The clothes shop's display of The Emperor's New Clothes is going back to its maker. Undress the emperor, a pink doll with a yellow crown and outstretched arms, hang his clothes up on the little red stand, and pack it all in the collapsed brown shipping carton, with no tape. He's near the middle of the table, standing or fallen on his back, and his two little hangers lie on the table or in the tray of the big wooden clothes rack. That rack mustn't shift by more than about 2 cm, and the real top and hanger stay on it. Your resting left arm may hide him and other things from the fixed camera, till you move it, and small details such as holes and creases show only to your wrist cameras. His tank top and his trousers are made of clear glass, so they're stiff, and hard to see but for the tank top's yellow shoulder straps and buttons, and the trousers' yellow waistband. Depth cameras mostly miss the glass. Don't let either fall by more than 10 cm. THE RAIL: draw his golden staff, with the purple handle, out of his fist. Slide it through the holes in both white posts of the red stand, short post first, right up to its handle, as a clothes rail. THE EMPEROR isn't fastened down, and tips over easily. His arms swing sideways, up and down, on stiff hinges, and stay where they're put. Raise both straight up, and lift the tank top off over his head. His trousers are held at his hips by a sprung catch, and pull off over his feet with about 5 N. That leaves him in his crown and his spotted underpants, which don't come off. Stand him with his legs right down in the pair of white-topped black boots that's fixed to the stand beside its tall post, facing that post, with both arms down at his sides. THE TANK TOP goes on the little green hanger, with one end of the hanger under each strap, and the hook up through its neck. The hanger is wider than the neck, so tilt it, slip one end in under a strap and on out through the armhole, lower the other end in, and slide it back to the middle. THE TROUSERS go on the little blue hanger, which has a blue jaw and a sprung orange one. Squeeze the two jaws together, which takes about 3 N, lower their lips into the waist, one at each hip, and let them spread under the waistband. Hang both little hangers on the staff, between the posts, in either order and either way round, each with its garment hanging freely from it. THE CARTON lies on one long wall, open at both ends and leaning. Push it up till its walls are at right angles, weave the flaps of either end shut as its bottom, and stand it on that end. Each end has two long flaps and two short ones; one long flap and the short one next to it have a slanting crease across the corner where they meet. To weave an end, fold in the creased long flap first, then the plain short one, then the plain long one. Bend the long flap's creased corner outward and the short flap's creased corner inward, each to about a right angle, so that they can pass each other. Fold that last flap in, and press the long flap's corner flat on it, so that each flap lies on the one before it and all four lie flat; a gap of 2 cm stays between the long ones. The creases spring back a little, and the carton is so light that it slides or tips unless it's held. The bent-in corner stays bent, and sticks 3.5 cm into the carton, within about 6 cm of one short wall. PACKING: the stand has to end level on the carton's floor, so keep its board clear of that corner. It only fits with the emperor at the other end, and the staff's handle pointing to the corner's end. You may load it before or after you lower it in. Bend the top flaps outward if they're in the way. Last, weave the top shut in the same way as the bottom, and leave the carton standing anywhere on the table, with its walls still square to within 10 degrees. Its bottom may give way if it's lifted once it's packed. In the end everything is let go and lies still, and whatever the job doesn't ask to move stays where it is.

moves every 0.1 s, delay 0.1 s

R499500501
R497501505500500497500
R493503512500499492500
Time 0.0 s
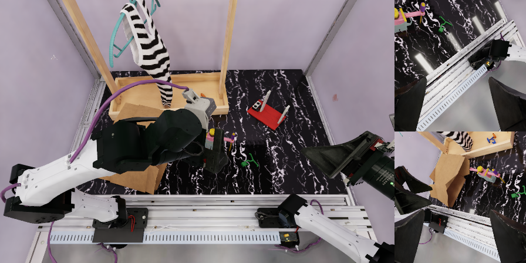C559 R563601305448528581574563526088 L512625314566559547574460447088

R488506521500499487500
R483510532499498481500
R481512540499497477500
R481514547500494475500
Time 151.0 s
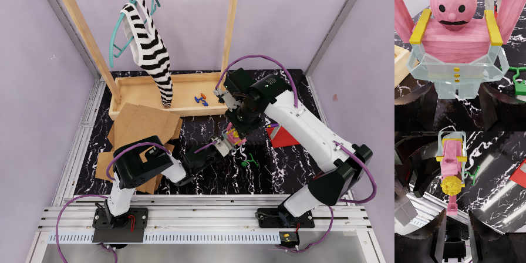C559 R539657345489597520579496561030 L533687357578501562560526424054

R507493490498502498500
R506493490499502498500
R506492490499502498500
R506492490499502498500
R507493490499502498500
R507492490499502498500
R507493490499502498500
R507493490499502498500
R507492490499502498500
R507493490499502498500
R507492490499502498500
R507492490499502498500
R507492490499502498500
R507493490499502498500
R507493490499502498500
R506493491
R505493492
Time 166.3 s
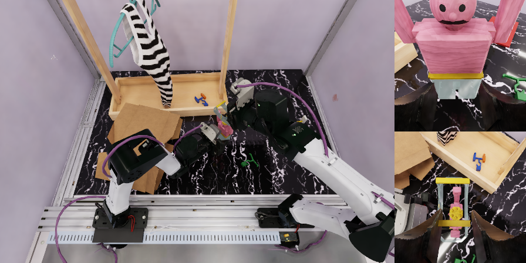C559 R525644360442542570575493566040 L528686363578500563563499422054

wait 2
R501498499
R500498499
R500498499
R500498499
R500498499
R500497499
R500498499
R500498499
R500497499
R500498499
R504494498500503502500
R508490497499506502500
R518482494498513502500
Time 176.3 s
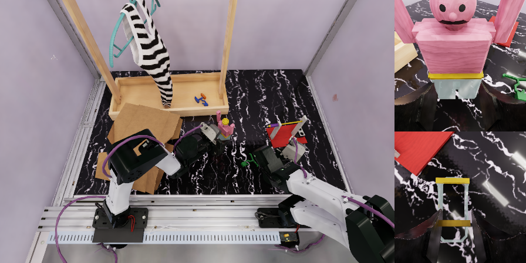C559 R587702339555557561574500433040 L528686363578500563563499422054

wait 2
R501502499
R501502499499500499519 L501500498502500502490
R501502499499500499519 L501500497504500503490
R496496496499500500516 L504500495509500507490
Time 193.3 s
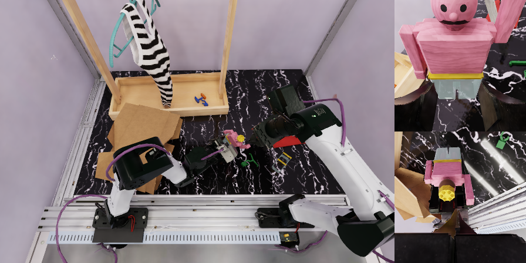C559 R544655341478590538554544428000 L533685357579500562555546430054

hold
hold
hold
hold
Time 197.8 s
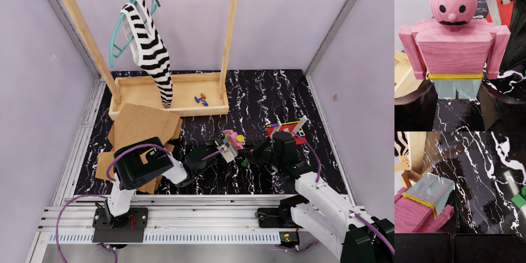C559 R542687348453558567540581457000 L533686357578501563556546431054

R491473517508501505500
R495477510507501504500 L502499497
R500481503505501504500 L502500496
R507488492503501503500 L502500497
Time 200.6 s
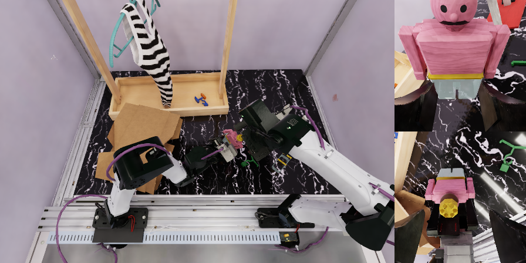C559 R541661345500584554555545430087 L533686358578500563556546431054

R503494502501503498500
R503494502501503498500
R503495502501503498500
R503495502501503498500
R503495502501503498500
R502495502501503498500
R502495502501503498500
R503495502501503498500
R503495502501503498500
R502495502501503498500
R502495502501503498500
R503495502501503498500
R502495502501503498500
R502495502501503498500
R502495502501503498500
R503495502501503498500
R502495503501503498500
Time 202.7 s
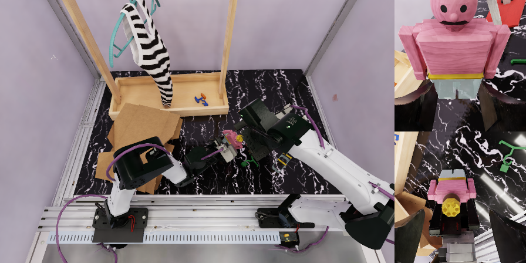C559 R541661345501584554555545429087 L533686358578501563555546430054

R502497501
R500503504
R498508507
R498508507
R497512508
R497514508
R497516508
R497515508501501498500
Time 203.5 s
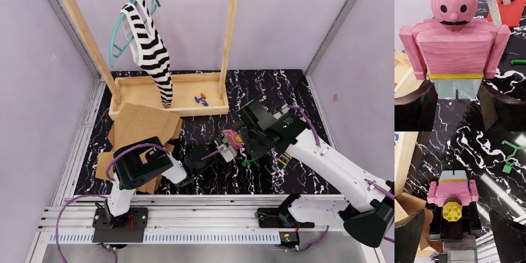C559 R540662346501584554555545429087 L533686358578500563555546431054

R497513508
R498511508
R498512507
R499512506
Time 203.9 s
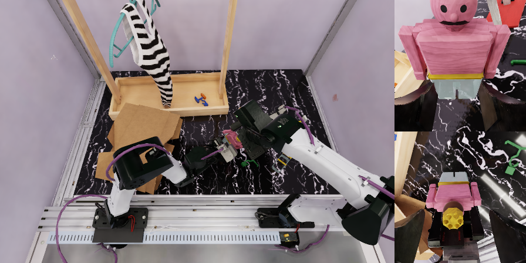C559 R538665348501584554555545429087 L533686358578500563555546431054

R500510505
R501507504
R501505504
R502506503
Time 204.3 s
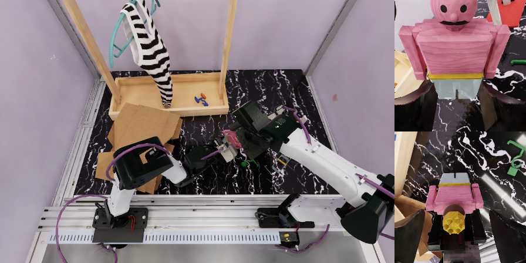C559 R538667349501584555555545430087 L533686358578500563555546431054

R502506502
R502506502
R503506502
R503506502
R503506502
R503506502
R503506502
R502505502
R501503501
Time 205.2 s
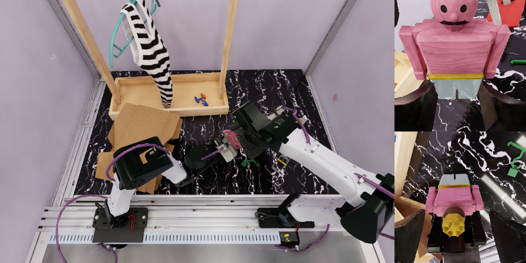C559 R538667349502584555555545429087 L533686358578500563555546431054

hold
hold
hold
hold
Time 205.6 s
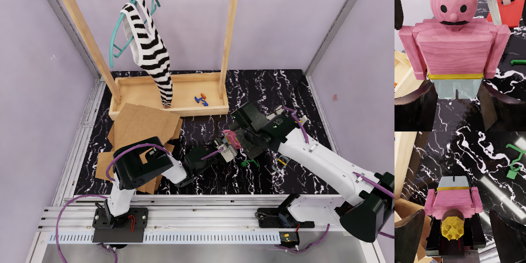C559 R538668350503583555555545429087 L533686358578500563555546431054

R499504501
R498507503501499500500
R498506503
R497506504
R496505505
R496507505
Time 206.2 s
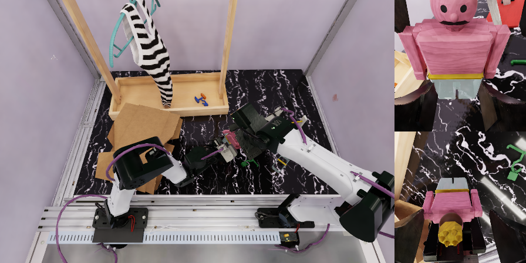C559 R538670350503583555555545429087 L533686358578500563555546431054

R496508504
R497507504501499500500
R497504504
R498502503
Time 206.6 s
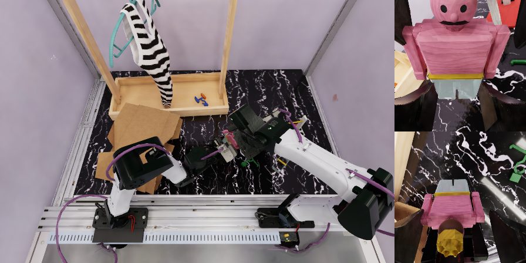C559 R537673351503583556555545429087 L533686358578500563555546431054

R499500502
hold
hold
hold
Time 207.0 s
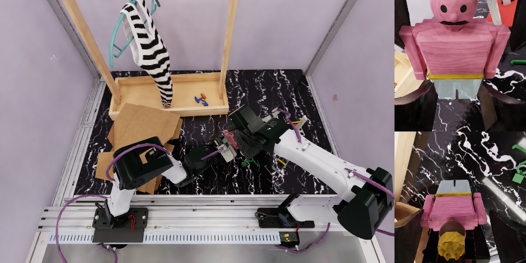C559 R537673352503583556554546430087 L533686358578500563555546431054

R500500500500499499478
R500500500500499499478
R500500500500499500484
R500499500501499500485
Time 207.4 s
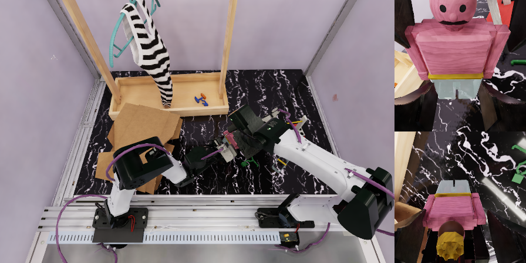C559 R537673352503583556555546430081 L533686358578500563555546431054

R500499500501499500485
R500499500501500500485
hold
hold
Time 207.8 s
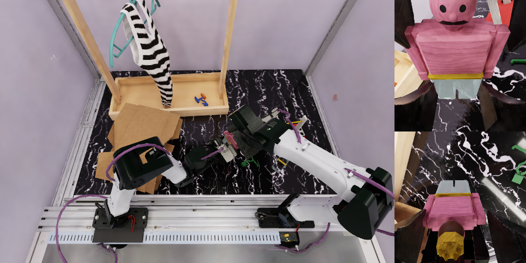C559 R537673352503583556555546430081 L533686358578501563555546431054

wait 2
R500497499 L498504501499500501490
R501495499 L496509501498499503490
R501493498 L494515502497498505490
R502491497 L492521501496498507490
R502490496 L489528502495497509490
R503488496 L488532502494497510490
R503488496 L488533502494497510490
R503487496 L486536502493496512490
R503486495 L485539503493496513490
R503485495 L484542503492495514490
R503485495 L482544503492495514490
R503485495 L482544503492495514490
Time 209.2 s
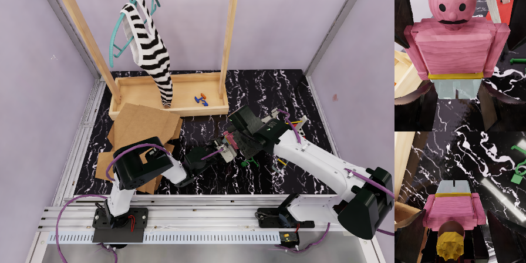C559 R537673351503583556556545430081 L533686357578501562555546430054

R503485495 L481547504491494515490
R503484496 L480550505491494516490
R503484496 L479550505491494517490
R503484496 L479550505491494517490
R503484496 L479550505491494516490
R503484496 L479550505491494516490
R502485497 L479550505491494517490
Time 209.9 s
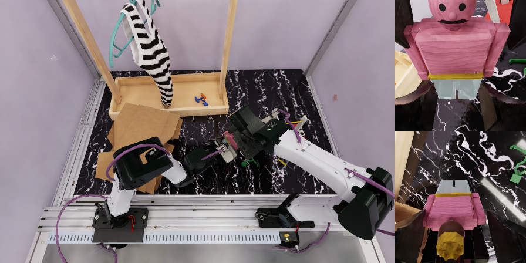C559 R537673351503583556555545430081 L533686357578501562555546430054

R502487498 L478552506490493517490
R501491499 L476556507490492519490
R500494500 L476559508489492519490
R500495500 L476560508489492520490
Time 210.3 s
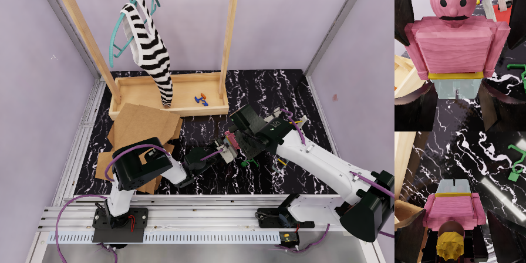C559 R538671350503583556555545430081 L534684356579498561555545430054

R499495501 L475560509489492520490
R499495501 L475560509489492520490
R499495501 L474563509489492521490
R499495501 L472566509488491522490
R499495501 L471568509488491523490
R499496501 L470568509488491523490
R499496501 L470568509488491523490
R499497501 L471568509488491523490
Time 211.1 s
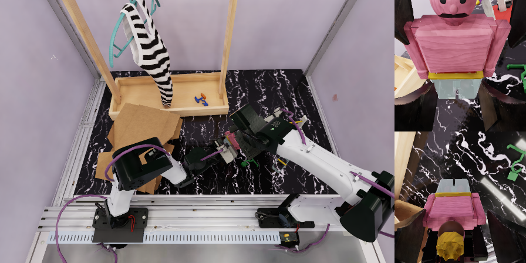C559 R538670350503583556555545430081 L534684356580498561555545430054

R499497502 L471568509488491523490
R499498502 L471568509488491522490
R499498502 L471568509488491522490
R498498502 L471568509488491522490
R498498502 L471568509488491522490
R498498503 L471567509488491522490
R499499503 L471566508488491522490
R499500503 L475559506489493520490
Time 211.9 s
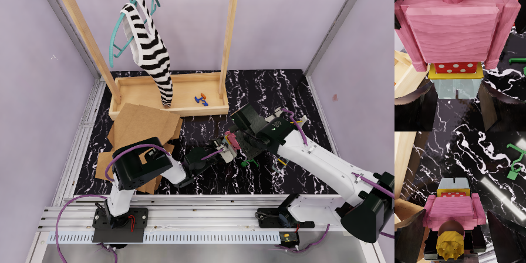C559 R538669349503583556555546430081 L531689357577505563555546430054

R498504504 L485543501492496514490
R497507505 L492530499494498510490
R497508505 L494524499496499507490
R497508505 L496521499496499506490
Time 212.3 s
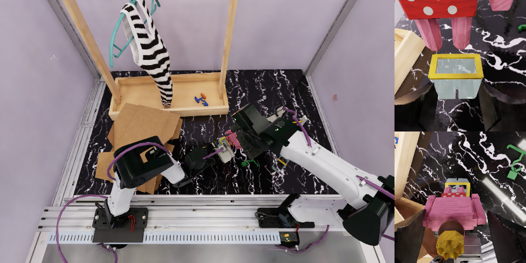C559 R538667349503582557555547431081 L526698359573517566552548430054

R496508505 L497518499497499504490
R496508505 L497516499497499504490
R496508505 L498515499497500504490
R496508505 L498514499497500503490
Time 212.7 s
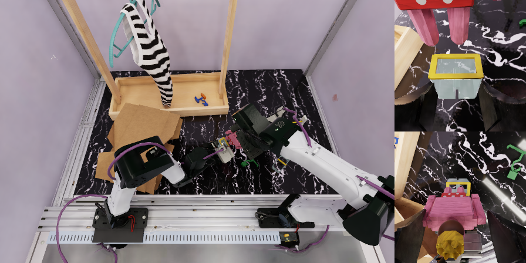C559 R538667349503582557555547431081 L526699359572519567552548430054

R496508505 L498514499497500503490
R497508505 L499514499498500503490
R497507504 L499514499498500503490
R498505502 L499514499498500503490
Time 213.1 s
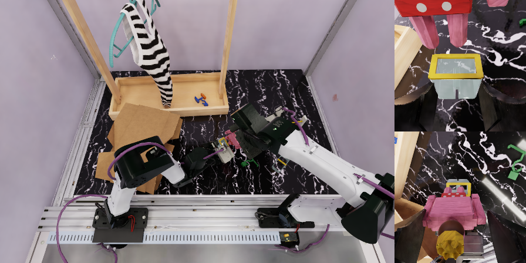C559 R538668350503582557555546430081 L526699359572519567552549430054

R500504501 L499513499498500503490
R500505500 L499512499498500503490
R500505500 L499510499498500502490
R500505500 L499508499
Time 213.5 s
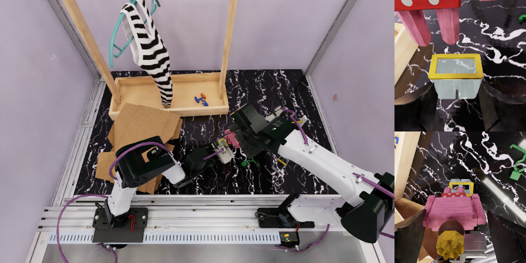C559 R537668350502582557555547431081 L525701358572520567552549430054

R501505500 L499508499
R501505500 L499508499
R501505500 L499508499
R500505500 L499508499
R500505500 L500507499
R500505500 L500505500
R501505499 L500502500
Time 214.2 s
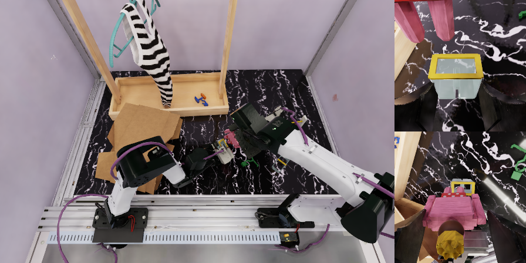C559 R537668350502582558555547431081 L525702358571521567551548429054

R501505499 L500502500
R501505499 L500502500
R501505499 L500502500
R501505499 L500502500
R501505499 L500502500
R501505498 L500502500
R501505498 L500502500
R502499495 L500502500
R504493493 L500502500
R507482488 L500502500
R510471484 L500502500
R511460481 L503496499501501499490
R511456479 L506490499502502497490
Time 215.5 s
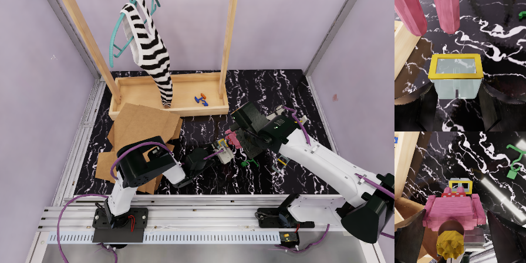C559 R538665349503582557555546431081 L525702358571521567552548429054

R513461478 L510482498503503494490
R514467478 L513473498505504492490
R513476481497502499490 L517466497506505489490
R511483484497502499490 L519460497507505487490
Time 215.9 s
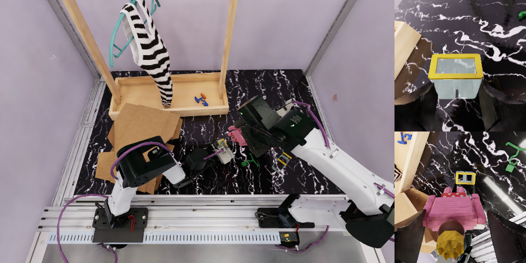C559 R540653345501581558556548432081 L525702358572521566551548429054

R510489487 L520458497508505486490
R507492490 L521454497509505485490
R505493492 L521452497509505485490
R504493494 L521452498509505485490
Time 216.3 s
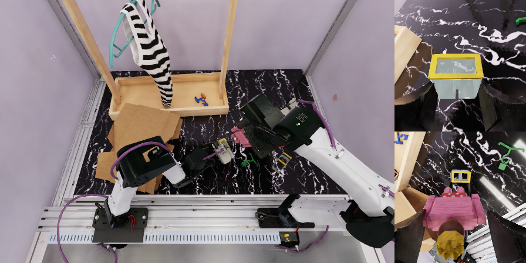C559 R542651343503583556557545431081 L526700358573519566552548429054

R503493495 L520452498509505485490
R503493495 L520451498509505485490
R503493496 L520451498509504485490
R503493496 L521450498509504485490
